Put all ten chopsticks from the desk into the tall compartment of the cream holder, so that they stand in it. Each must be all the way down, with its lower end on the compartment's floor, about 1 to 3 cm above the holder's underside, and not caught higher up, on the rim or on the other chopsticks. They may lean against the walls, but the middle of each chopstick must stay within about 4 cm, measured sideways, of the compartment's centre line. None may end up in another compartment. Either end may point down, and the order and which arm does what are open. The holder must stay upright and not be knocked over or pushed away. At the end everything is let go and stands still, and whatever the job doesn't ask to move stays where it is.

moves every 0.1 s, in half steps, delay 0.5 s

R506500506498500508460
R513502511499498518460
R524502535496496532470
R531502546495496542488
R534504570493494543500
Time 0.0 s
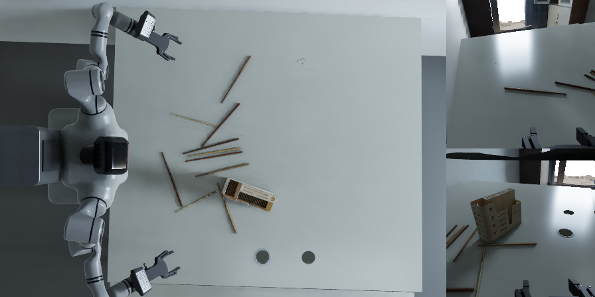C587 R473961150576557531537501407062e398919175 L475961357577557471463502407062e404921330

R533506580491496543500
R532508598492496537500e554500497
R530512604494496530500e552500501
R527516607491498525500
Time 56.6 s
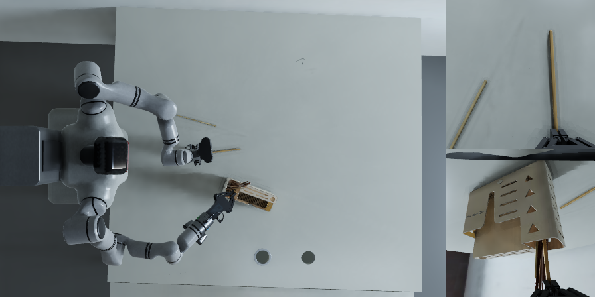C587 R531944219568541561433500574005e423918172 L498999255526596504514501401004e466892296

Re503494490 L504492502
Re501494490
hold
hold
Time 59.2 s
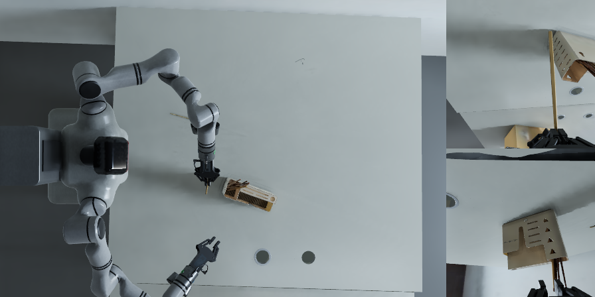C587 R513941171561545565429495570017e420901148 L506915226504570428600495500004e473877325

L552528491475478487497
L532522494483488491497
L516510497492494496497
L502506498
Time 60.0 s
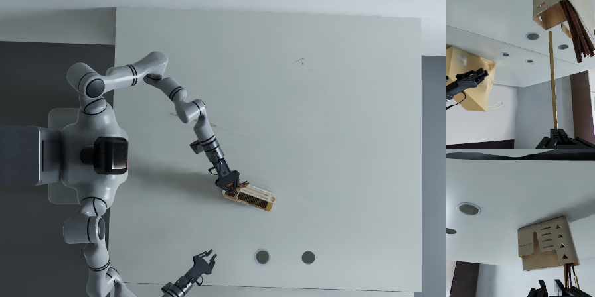C587 R511942161566546560433499574017e417900146 L530906219544526414588505547004e459902327

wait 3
L498514498
L496526496
L494552494
L494566492500500500497
L494578494
L496576496
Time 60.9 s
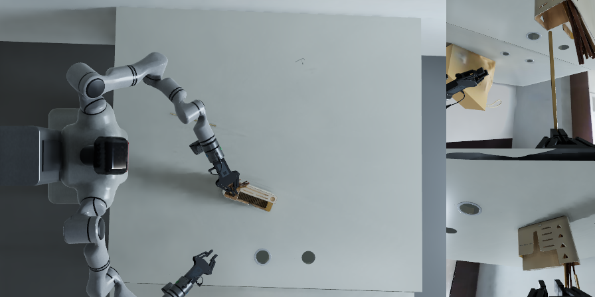C587 R511942161566546560433499574017e417900146 L530907218545525414588505547004e458903326

L496578498
L496576496
L496574496e483518477
L496572496496500506497e484514473
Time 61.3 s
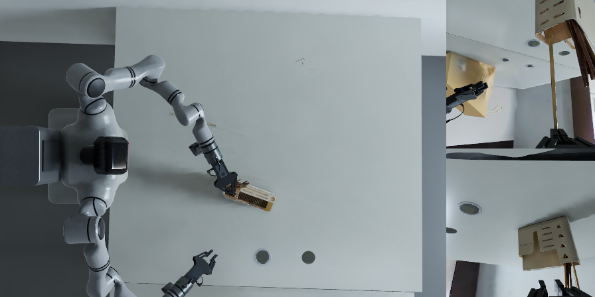C587 R511942161566546560433499574017e417900146 L529918217545526414588503547004e454907324

L504564504494500508497
L506556504491500513497
L504536498491500513497
L500522494493502510497
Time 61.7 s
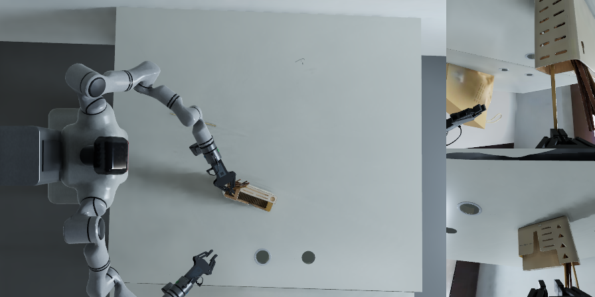C587 R511942161566546560433499574017e417900146 L528934217545526414588503547004e449912320

L500510496496502504515
L500504498498502502515e512492507
L500500498498502500511e511492509
L508498507
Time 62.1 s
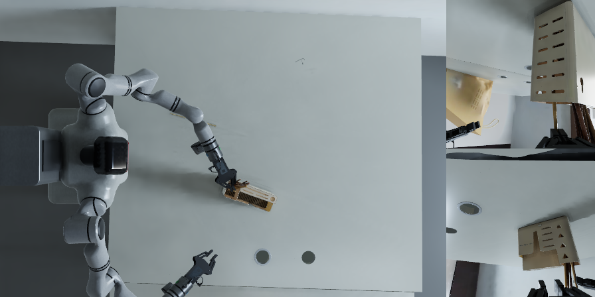C587 R511942161566546560433499574017e417900146 L531948219545525414587509548004e447914314

L504500504
hold
L502500504
L502500504
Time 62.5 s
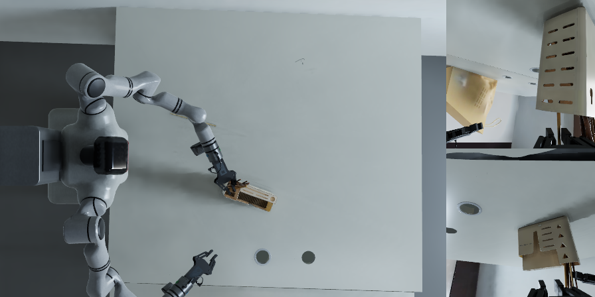C587 R511942161566546560433499574017e417900146 L530950217542524413588513546017e449913312

hold
hold
hold
L493490512505502490500
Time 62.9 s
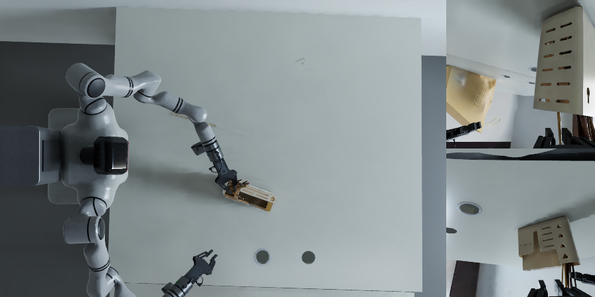C587 R511942161566546560433499574017e417900146 L530950218542524413588513546017e450913312

L487480525509506477500
L477476553519510457500
L462472570527514442500
L457484585534512436500
L451498587538512434500
L449514585542512433500
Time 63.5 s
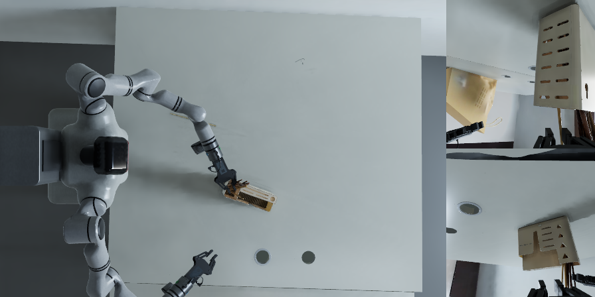C587 R511942161566546560433499574017e417900146 L529948219542523413589507545017e448913315

L445526582544510437500
L441538578548510441500
L441548578551508443500
L441556578555508445500
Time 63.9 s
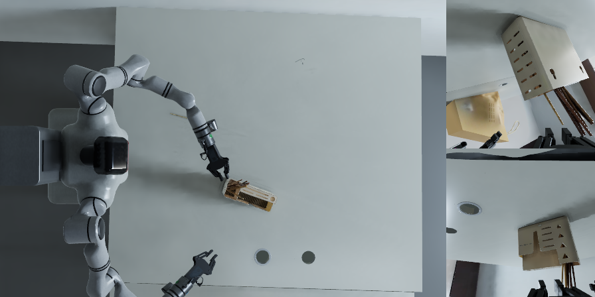C587 R511942161566546560433499574017e417900146 L521942233543522413585459532017e438916328

L441560578557508450500
L443564578559510454500
L443568576562510458500
L442570572562510464500
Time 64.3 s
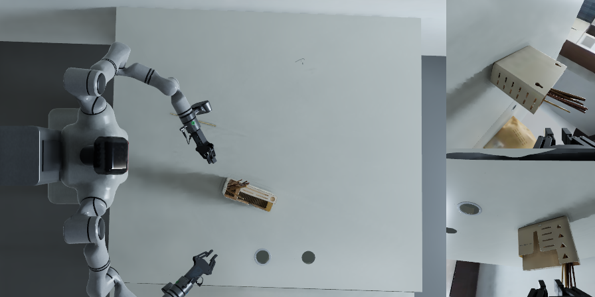C587 R511942161566546560433499574017e417900146 L509947248548529417555417502017e421917339

L446568571564512466500
L448564569564514472500
L450562567565514476500
L452562561565514480500
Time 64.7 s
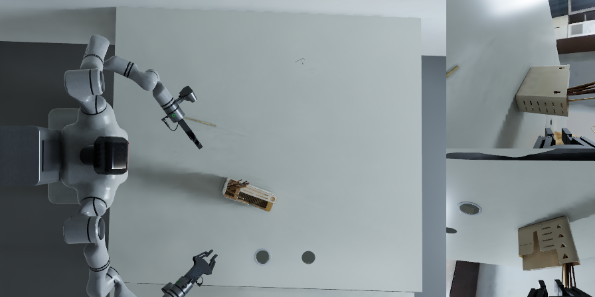C587 R511942161566546560433499574017e417900146 L497960264556543429519410460017e403914343

L454558561563514486500
L457552559560514492500
L459550557560516494500
L472536540544512497500
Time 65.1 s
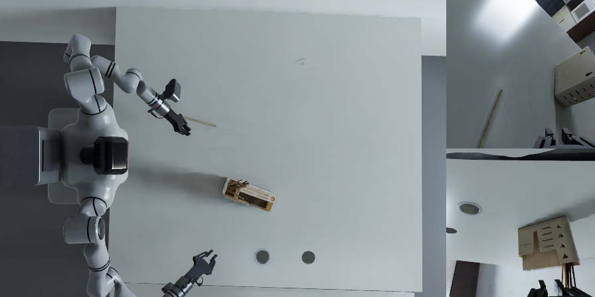C587 R511942161566546560433499574017e417900146 L485974279561559448493438422017e387910341

L482522527528506500500
L493508512514502499500e487500457
Le492500470
L502500496
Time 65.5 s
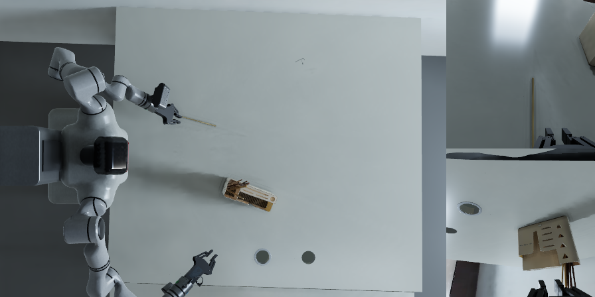C587 R511942161566546560433499574017e417900146 L475986292562573472478482404017e375909329

hold
hold
hold
hold
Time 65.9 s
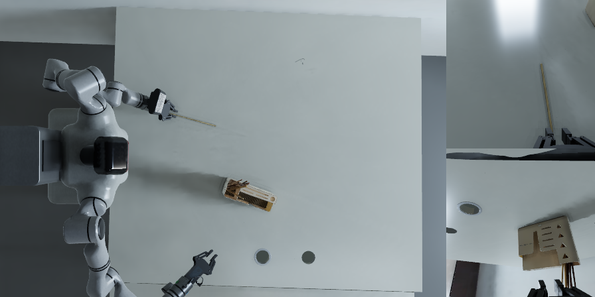C587 R511942161566546560433499574017e417900146 L472991297562577483472501404017e371908320

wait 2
L502510500
L502522500
L502526500
L504524500
L504516500e505506482
L504510500e501504478
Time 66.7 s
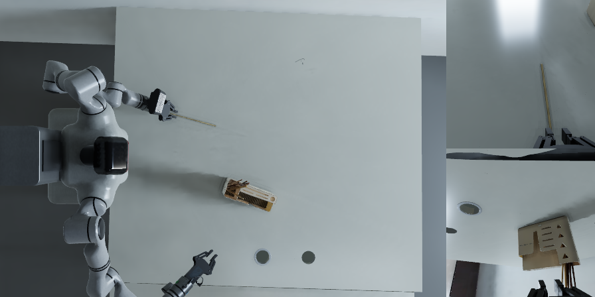C587 R511942161566546560433499574017e417900146 L472991297562577483473500404017e371909319

L502508498498498500495
L500508500500500500494
L500506500500500500492
L502504500500500500495
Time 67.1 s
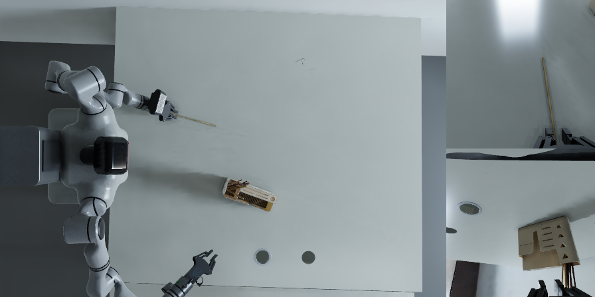C587 R511942161566546560433499574017e417900146 L472996297562577483473501404017e373910319

L500504500500500500490
L500502500500500500493
L498486500e493496486
L496472500e485490485
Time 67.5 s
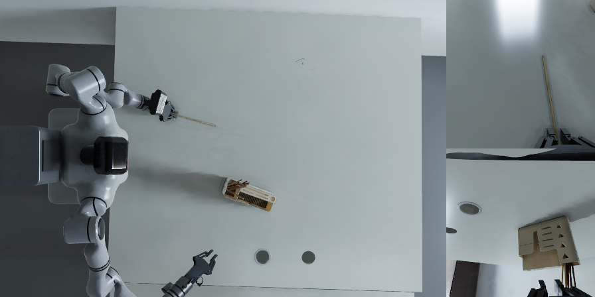C587 R511942161566546560433499574017e417900146 L472998297562577483473501404011e373911316

L494462500
L492462500
L492480502
L492498502
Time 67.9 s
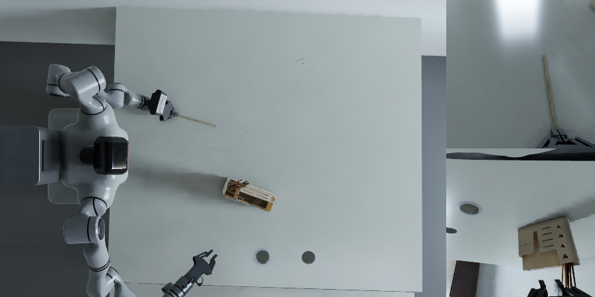C587 R511942161566546560433499574017e417900146 L472998297562577483473501404002e373910316

L494502502
hold
hold
hold
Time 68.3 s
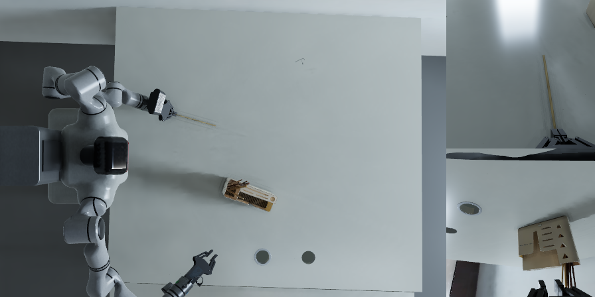C587 R511942161566546560433499574017e417900146 L472991297562576483473501404002e370908314

L507488490486496505498
L515476477474494508498
L529450456457492515498
L535432442441486524498
L540414427437486526498e581528581
L535410424438486532498e593524578
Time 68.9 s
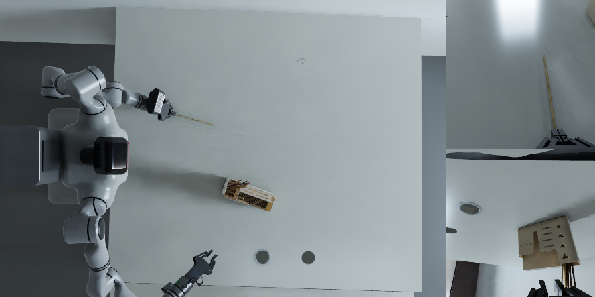C587 R511942161566546560433499574017e417900146 L471990297561577482474498403002e371909315

L532406430444486535498
L527400424444484539498
L525396422448482541498e606514528
L525394422453482545498e608506523
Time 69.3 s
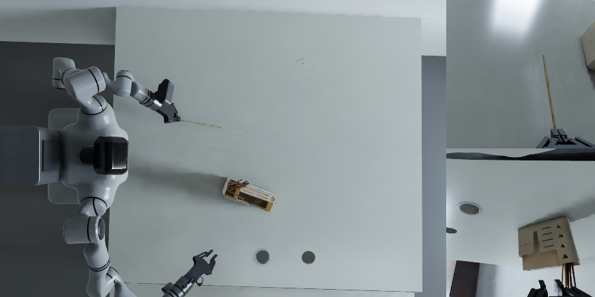C587 R511942161566546560433499574017e417900146 L478977286553573457492455411002e382914326

L524394428459482545498
L522394427461480546498
L521392425463478548498
L521394425467476548498e608480489
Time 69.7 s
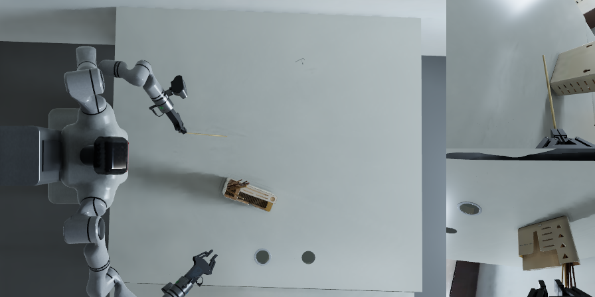C587 R511942161566546560433499574017e417900146 L484959274542566438519427435002e400918334

L523396424471472550498e609470483
L532398428477468549498
L536408426481464547498
L540416425483460547498
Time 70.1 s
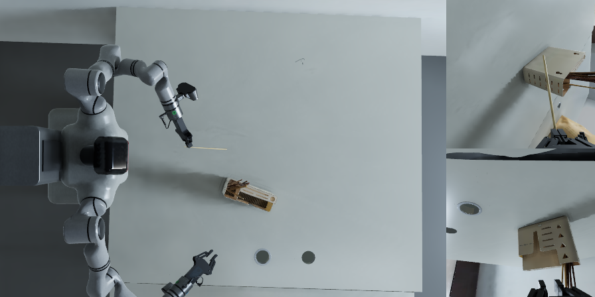C587 R511942161566546560433499574017e417900146 L489937260532557425558425468002e422918335

L550432425485454545498
L557444422488450541498e584430427
L567466424492446537498e567430424
L582478433496442530498
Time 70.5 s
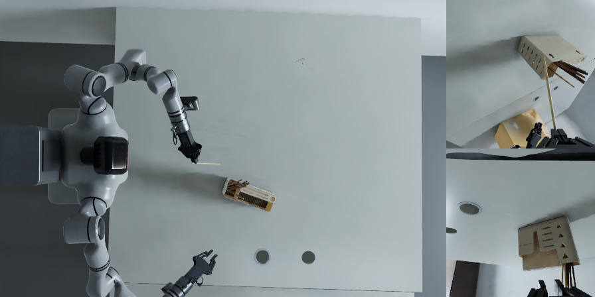C587 R511942161566546560433499574017e417900146 L496916245530553421588453502002e444912330

L578500439497444522498
L573516443499448516498
L552518459499464510498e513460453
L530512470500480504498e513464481
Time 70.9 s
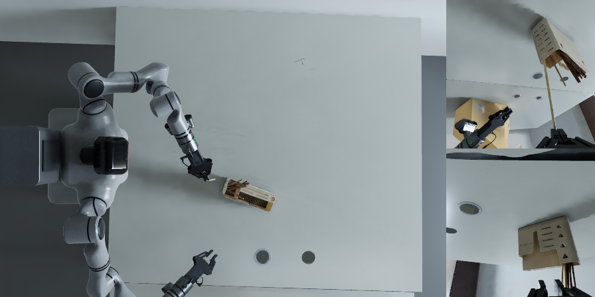C587 R511942161566546560433499574017e417900146 L507904230540557429590489541002e462901315

L524502493502488500498
L508496496
hold
hold
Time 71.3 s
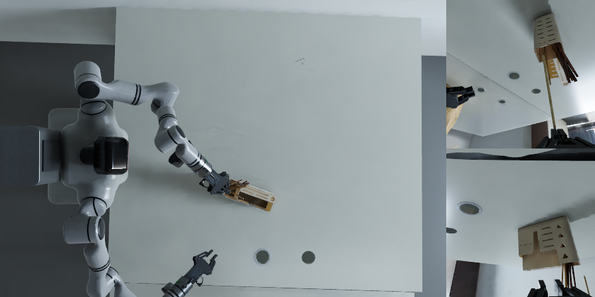C587 R511942161566546560433499574017e417900146 L524905219555564447566504575002e468891298

hold
hold
L500514500
L500528502
